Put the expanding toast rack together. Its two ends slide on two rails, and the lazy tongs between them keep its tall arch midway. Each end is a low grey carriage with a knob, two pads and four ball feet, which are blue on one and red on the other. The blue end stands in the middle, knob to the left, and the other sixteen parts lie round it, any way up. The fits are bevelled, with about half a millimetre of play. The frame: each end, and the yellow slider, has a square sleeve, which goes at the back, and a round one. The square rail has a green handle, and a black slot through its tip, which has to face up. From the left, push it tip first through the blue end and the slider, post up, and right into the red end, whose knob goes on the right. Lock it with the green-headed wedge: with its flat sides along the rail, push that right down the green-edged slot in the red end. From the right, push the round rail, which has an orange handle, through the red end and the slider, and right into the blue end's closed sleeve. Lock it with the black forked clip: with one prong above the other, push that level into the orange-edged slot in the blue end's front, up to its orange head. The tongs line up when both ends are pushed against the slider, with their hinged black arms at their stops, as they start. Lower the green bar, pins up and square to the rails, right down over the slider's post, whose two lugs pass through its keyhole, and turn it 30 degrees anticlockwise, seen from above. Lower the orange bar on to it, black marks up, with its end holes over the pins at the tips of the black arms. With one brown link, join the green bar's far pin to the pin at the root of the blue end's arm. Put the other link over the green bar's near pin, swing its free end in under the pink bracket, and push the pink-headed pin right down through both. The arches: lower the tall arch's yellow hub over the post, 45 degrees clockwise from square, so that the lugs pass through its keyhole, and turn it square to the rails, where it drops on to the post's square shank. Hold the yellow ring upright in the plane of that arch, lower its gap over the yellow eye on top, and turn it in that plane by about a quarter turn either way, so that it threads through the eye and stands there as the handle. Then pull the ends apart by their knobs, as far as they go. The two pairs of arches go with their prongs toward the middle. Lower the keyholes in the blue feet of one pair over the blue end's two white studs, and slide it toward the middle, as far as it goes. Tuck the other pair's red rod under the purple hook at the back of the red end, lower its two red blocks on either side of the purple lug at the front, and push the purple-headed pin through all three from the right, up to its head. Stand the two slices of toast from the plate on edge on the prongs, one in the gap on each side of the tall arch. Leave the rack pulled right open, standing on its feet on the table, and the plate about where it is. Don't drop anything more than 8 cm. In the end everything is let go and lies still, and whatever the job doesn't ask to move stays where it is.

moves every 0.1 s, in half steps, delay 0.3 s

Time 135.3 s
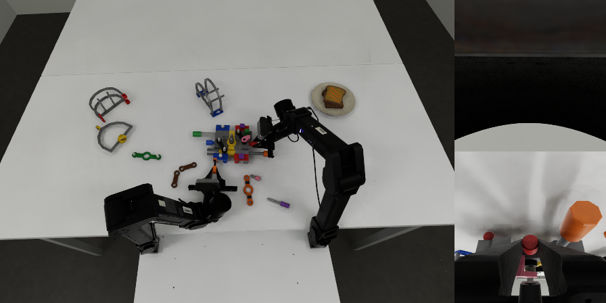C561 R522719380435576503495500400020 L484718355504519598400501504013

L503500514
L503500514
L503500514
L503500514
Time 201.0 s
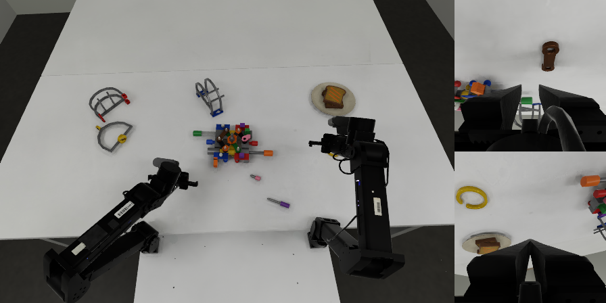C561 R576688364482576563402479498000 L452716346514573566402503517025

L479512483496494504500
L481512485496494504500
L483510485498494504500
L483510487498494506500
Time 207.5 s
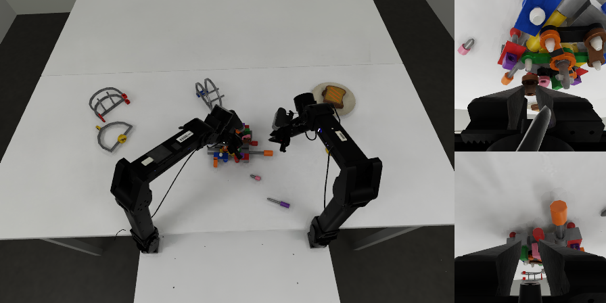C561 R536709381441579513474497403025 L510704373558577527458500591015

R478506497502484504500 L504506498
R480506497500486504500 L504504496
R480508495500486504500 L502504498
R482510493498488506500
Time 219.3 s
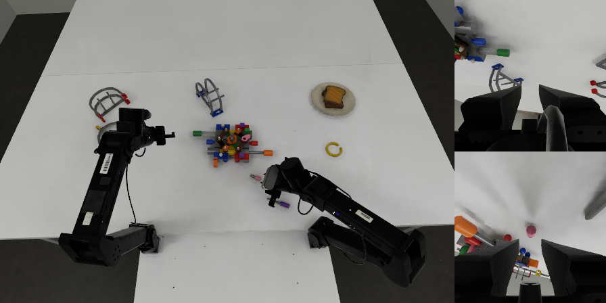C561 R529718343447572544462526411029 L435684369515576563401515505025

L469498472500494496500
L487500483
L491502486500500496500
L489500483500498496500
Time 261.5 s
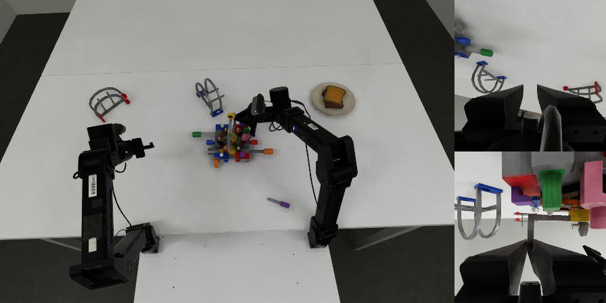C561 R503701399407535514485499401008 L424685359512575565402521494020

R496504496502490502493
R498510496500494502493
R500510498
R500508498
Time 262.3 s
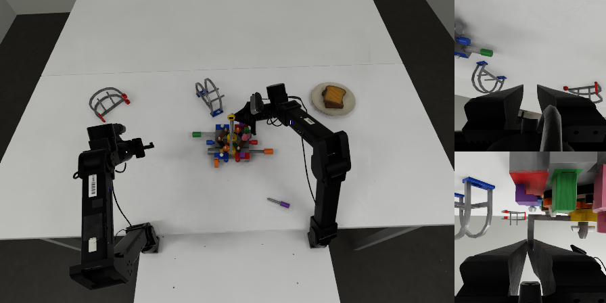C561 R501701399406534505495501400008 L424685359512575565402521494020

R500506498
R500506498
R500504498
R500504498
R500504498
R500504498
R500504498
R500504498
R500502498500500500514
R500500500500500500510
R510492500500500502507
R518468509510500504500
R520464507510500504500
R512462507510500506500
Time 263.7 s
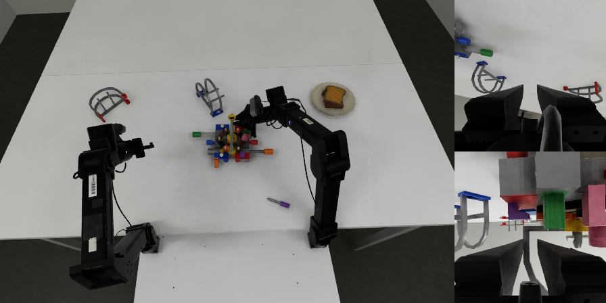C561 R502705397407537503495496400018 L424685359512575565402521494020

R512462507512500509500
R514462511514500507500
R514458511514500507500
R514458511514500507500
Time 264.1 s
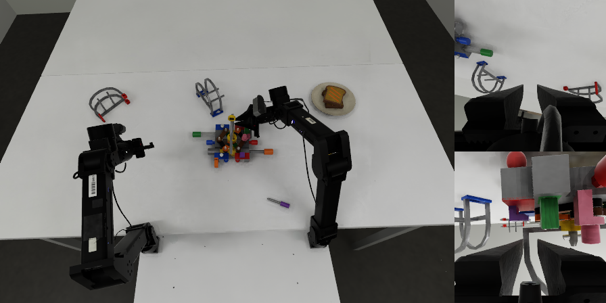C561 R505705396407537502495494400018 L424685359512575565402521494020

R515458513514500507500
R509460514516500507500
R503462512516500507500
R501464514514500507500
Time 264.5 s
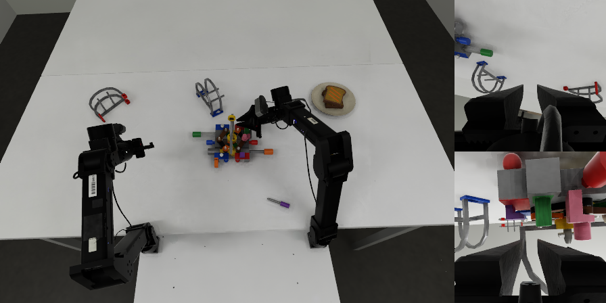C561 R507704396407537501496494400018 L424685359512575565402521494020

R501464514514500507500
R501464514514500507500
R501466514514500507500
R500474510512500505500
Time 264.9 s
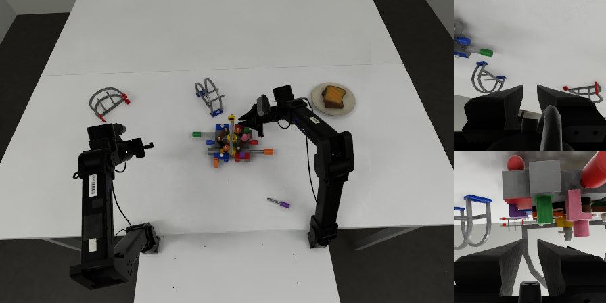C561 R508703396407537502496495400018 L424685359512575565402521494020

R500484506508500504500
R500492504
R500496500
hold
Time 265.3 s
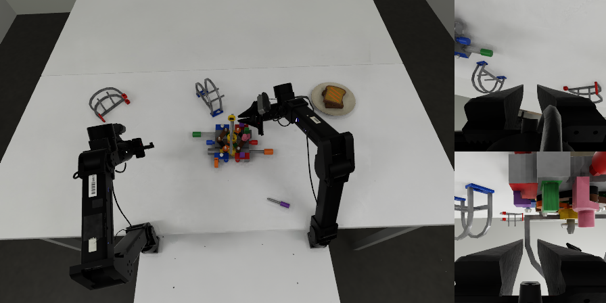C561 R507700397406534503497500400018 L424685359512575565402521494020

hold
hold
hold
R517510513498508490500
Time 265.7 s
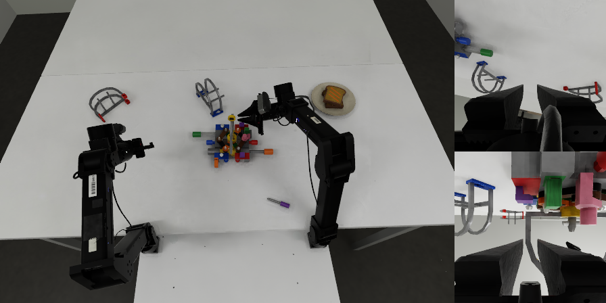C561 R507700397406534503497501400018 L424685359512575565402521494020

R533520526499516480500
R550530534499522470500
R556536535498524466500
R563536529498522464500
R565536525496520464500
R567536519496518464500
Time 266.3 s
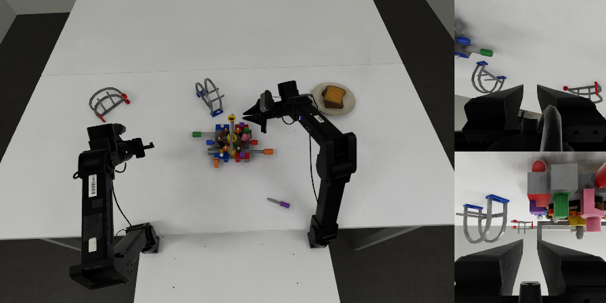C561 R517704403415550515483502401018 L424685359512575565402521494020

R569536513494518464500
R572536507494516462500
R574530506494514464500
R574526500492512464500
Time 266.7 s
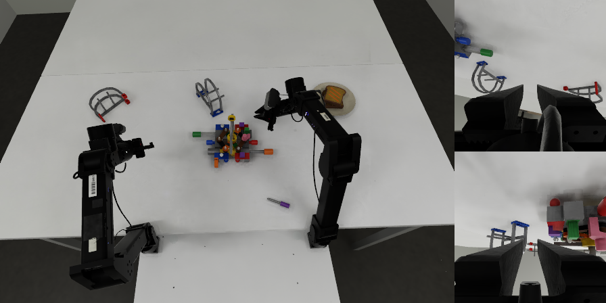C561 R529709407430567523472505404018 L424685359512575565402521494020

R576524496492512464500
R576524492490510463500
R575520488490508465500
R575516484488506465500
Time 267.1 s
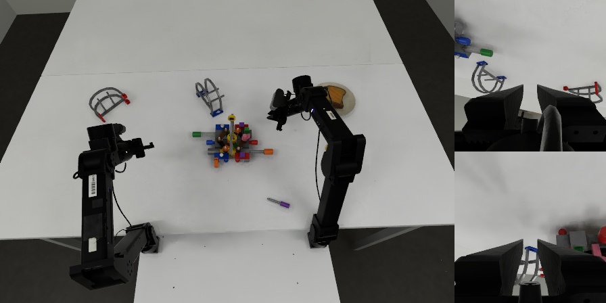C561 R543712407449582526466508406018 L424685359512575565402521494020

R575514482488506465500
R575512478488506465500
R575510474486504467500
R573504472486502467500
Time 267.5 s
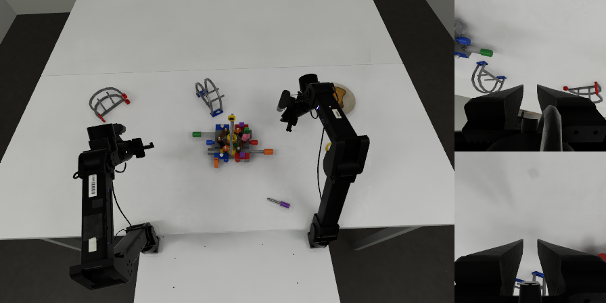C561 R555713405466591523464510407018 L424685359512575565402521494020

R574502470486502467500
R572500467484502467500
R572496465481500469500
R570498463481500469500
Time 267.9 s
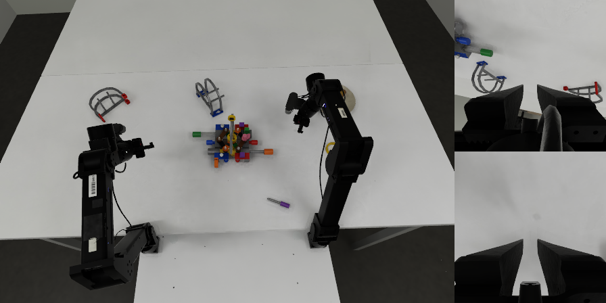C561 R571713401488598516463511408018 L424685359512575565402521494020

R570502459479498469500
R570506459479498469500
R568508459479498469500
R543508472485498479500
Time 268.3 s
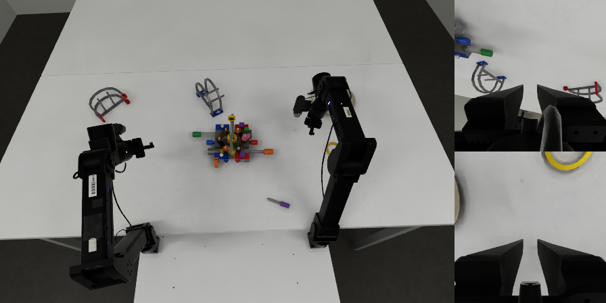C561 R583712395506600507465509407018 L424685359512575565402521494020

R537510474487498483500
R539514474487498483500
R539512474487496483500
R527504483491496488500
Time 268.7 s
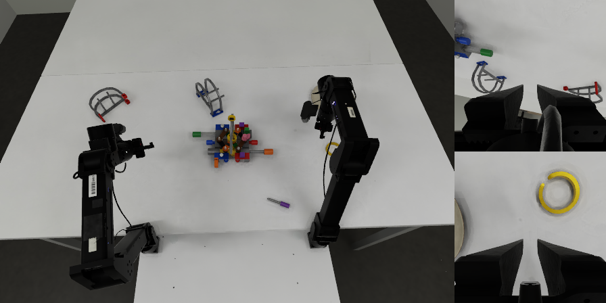C561 R591714391518598500466506406018 L424685359512575565402521494020

R523504485492498490500
R521506483492498490500
R521506485492498490500
R519502487494498490500
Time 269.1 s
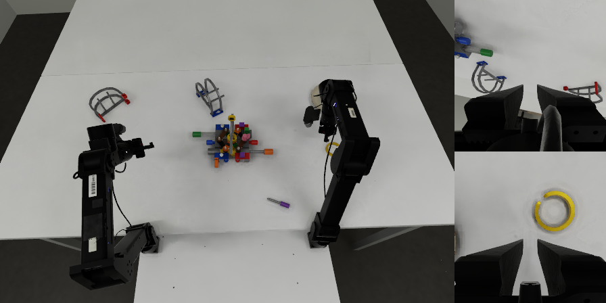C561 R597716387525597495467503406018 L424685359512575565402521494020

R517502487494498492500
R517504487492498492500
R517504489492498492500
R513504489494498494500
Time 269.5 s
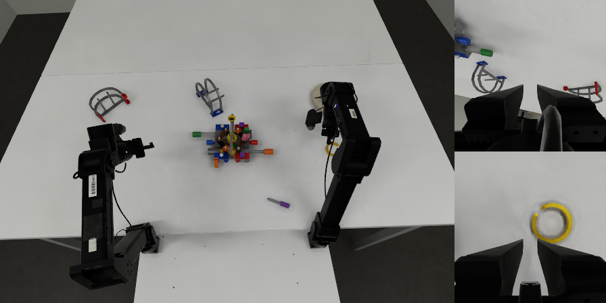C561 R599717386529595492468502405018 L424685359512575565402521494020

R508502492494500496500
R504500494
R504500494
R504502492
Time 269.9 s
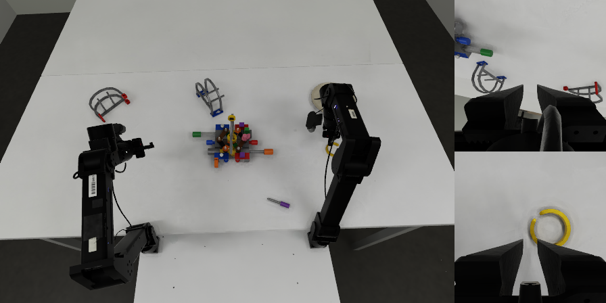C561 R600717385532594491469501405018 L424685359512575565402521494020

R502502492
R502500494
hold
hold
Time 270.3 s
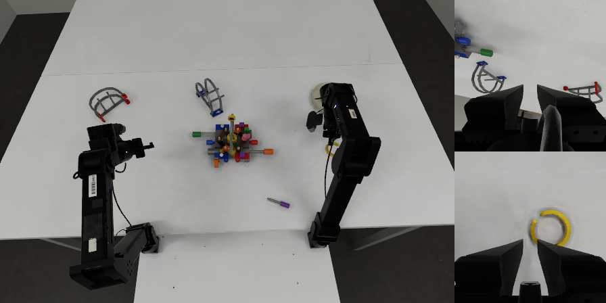C561 R601717385532594490469501405018 L424685359512575565402521494020

hold
hold
R504514498
R510526496
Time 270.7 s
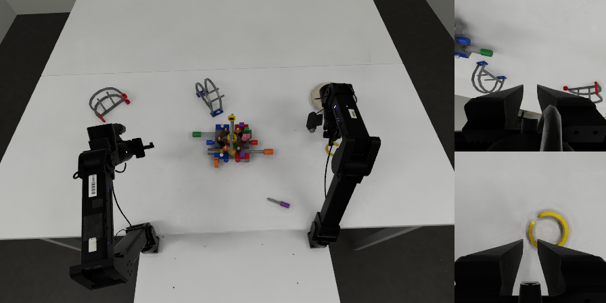C561 R601718384533594489469500405018 L424685359512575565402521494020

R512528499
R510522502
R508518502
R506516502
R504508502
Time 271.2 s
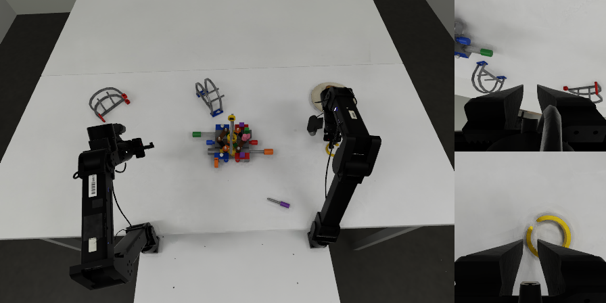C561 R603723383532594488468499405018 L424685359512575565402521494020

hold
R500498502502498500482
R500498502502498500482
R500498502502500500494
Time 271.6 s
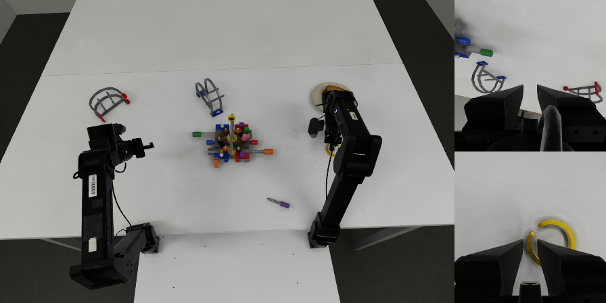C561 R604725383533594488468499405018 L424685359512575565402521494020

R498500502502500500494
R498500502502500500494
R500480502
R500460502
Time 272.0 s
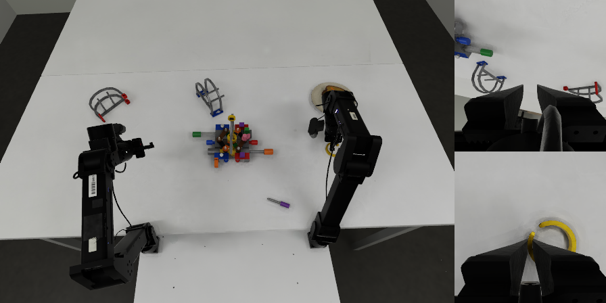C561 R604725383533594489469500405006 L424685359512575565402521494020

R500446498
R498446494
R498468492
R498488492
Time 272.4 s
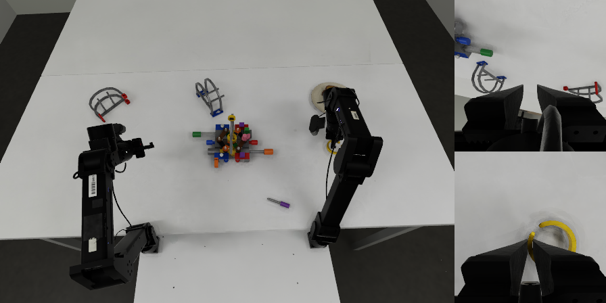C561 R605719384533594490469501405006 L424685359512575565402521494020

R498498496
hold
hold
hold
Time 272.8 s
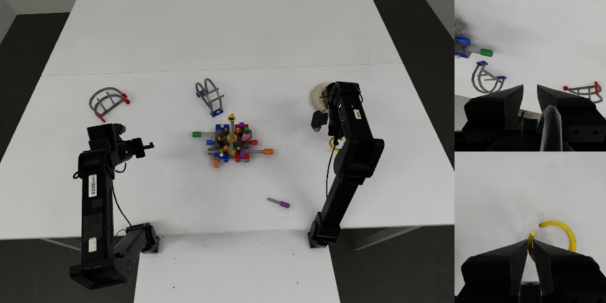C561 R605715383533594490469501405006 L424685359512575565402521494020

hold
hold
hold
R477498515508502508494 L515494523506504492500
R455494530515502517494 L530490547511506483500
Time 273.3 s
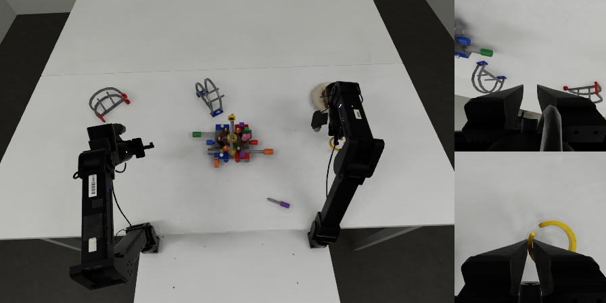C561 R605714383533594490469500405006 L424685359512575565402521494020

R438488539521504523494 L543486562515508475500
R436486539523506523494 L545484562515508471500
R436484539523506523494 L549480560515510471500
R434478539523506525494 L553480559515512471500
R434472537523504525494 L557482555514512469500
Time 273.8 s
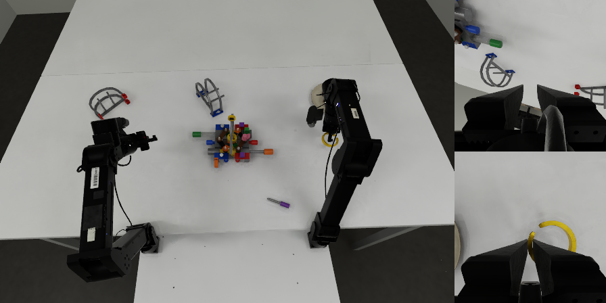C561 R593712390520598500467507406006 L431683370527566570407536501020

R434472535521504527494 L558480553514514469500
R432470531519504527494 L562480549512516467500
R432468531519502527494 L564480547512518467500
R431466529517502527494 L568482541510520466500
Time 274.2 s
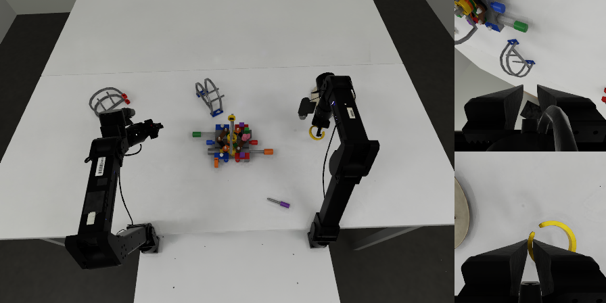C561 R581708396505599512464513408006 L441680380544554572416553512020

R433464527517502527494 L568482537508522466500
R433464523517500527494 L573484530506526466500
R433462521515500529494 L575484524506528466500
R431456521515498529494 L575486516504530468500
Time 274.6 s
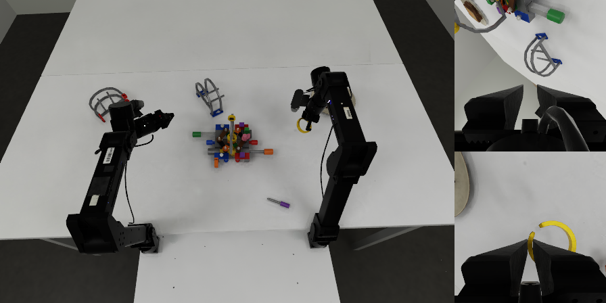C561 R569703400489597520462515409006 L453678388563539567432569524020

R431454517515498529494 L574488510502530468500
R431454513513498529494 L572494499499532470500
R433452513513498529494 L570496493499534472500
R433450509513496529494 L567500487499536476500
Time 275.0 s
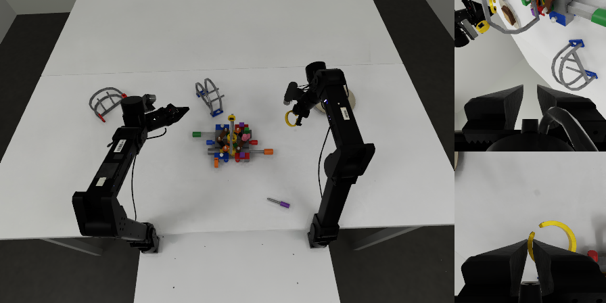C561 R556696402473592527461515409006 L467677391581523554453581535020

R434448507511494529494 L565502481497538478500
R436446503511494529494 L561508473495540480500
R436448501509494528494 L558512467495540482500
R436448497507494528494 L554516461495540486500
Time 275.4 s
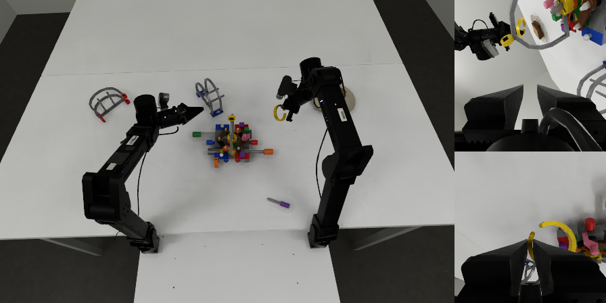C561 R546689403459586531461514409006 L478677390592512536473587541020

R436444495509492528494 L552520456493542488500
R438444491507490528494 L544524456492540492500
R442440489507490528494 L536526456494536494500
R443440485507490528494 L519516473498522496500
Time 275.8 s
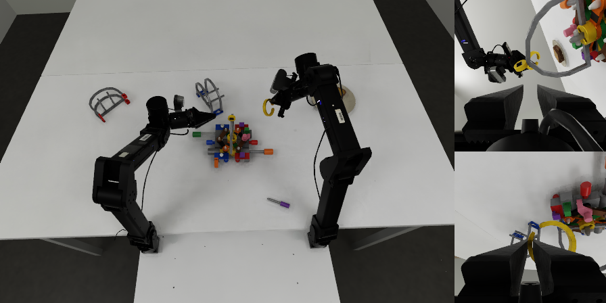C561 R534681402445577531464511407006 L489680383599502511493590542020

R443442481505490528494 L507506488500508498500
R441440477505486528494
R441442475505484530494 L502504500
R439456469503482530494
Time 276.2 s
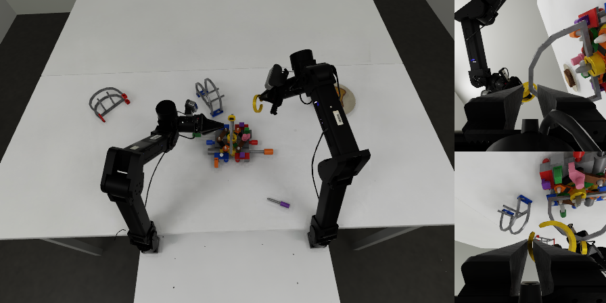C561 R524672399431567528468507405006 L493683377600499495502591540020

R438464465502482532494
R461474480503488522494
R467482482505488520494
R465494476503486520494
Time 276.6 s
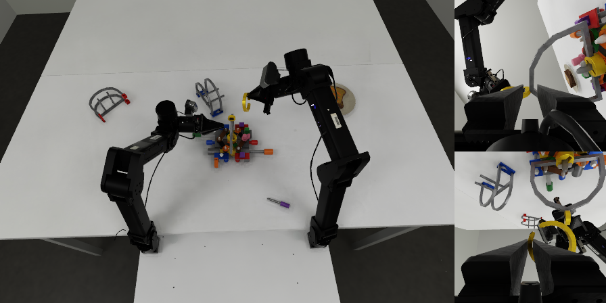C561 R512665393418554519478502402006 L493683377600499495502591540020

R465494476503488520494
R475488485505492516494
R485490489505494512494
R487496487506494510494
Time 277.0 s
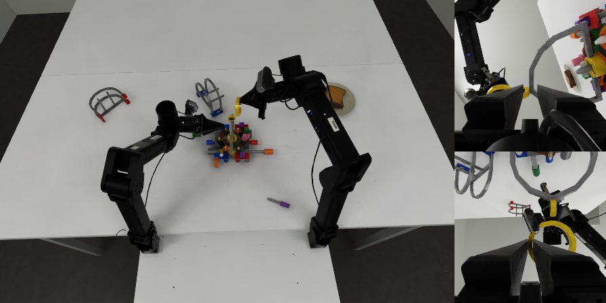C561 R506666388411545512486499401006 L493683377600499495502592540020

R487498485504492510494
R489496487504494510494
R490494490504494508494
R490494490504494508494
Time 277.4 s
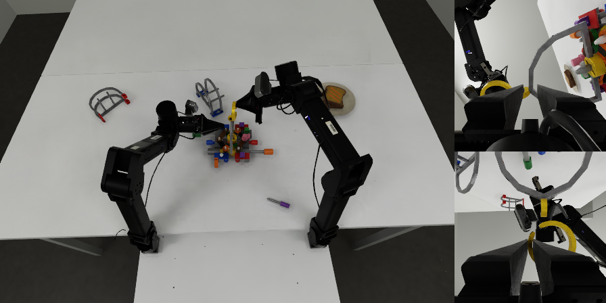C561 R503667386409540509490499401006 L493683377600499495502592540020

R490496490504494508494
R490496490504496508494
R494492494506498506494
R496488498506498504494
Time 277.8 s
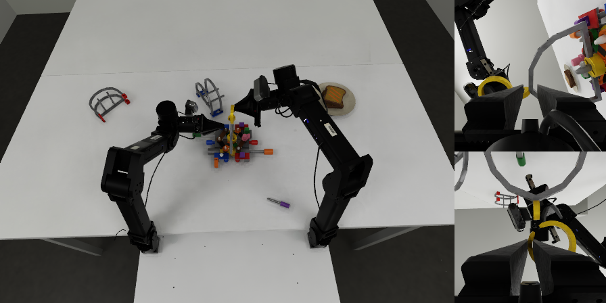C561 R502668384407537506493498400006 L493683377600499495502592540020

R498488500
R500490500
R500492500
R500492500
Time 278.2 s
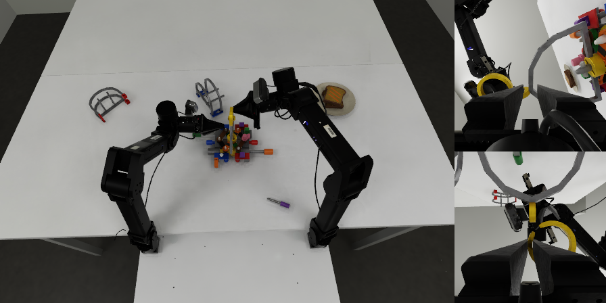C561 R501668383407535506494499400006 L493683377600499495502592540020

R500492502
R500494502
R500496502
hold
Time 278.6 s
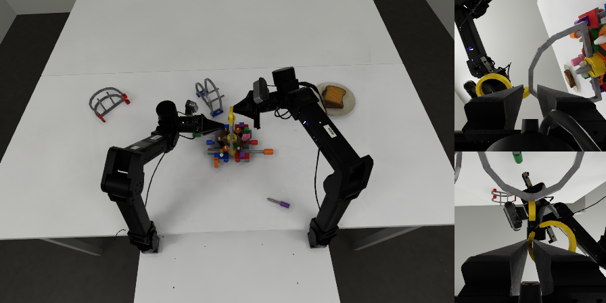C561 R501668383406535505494499400006 L493683377600499495502592540020

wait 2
R500506500 L512500499
R500512500 L526500497
R500516500502498500494 L530498499
R500516500 L526498501
